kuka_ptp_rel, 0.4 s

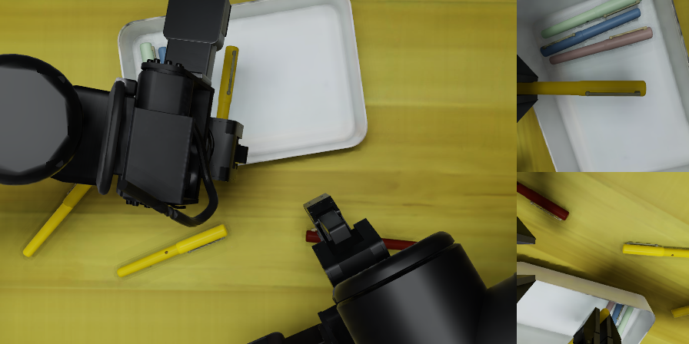R joints -93 -24 124 -140 -73 69 -41, 260 -58 109, 42 22 -88, 78 41 47, 31. L joints -73 39 -102 -107 148 23 65, 329 58 85, -2 -11 -99, -14 -98 11, 12. Camera 300 2 698, 2 2 -100, 0 -100 -2

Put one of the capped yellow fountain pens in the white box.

R: PTP_REL {A1 -0.24, A2 0.14, A3 0.06, A4 0.06, A5 -0.28, A6 -0.23, A7 -0.07}
R: GRIP(32.0)
L: PTP_REL {A1 0.99, A2 -1.38, A3 1.10, A4 0.33, A5 2.55, A6 -8.86, A7 5.11}
L: GRIP(0.0)
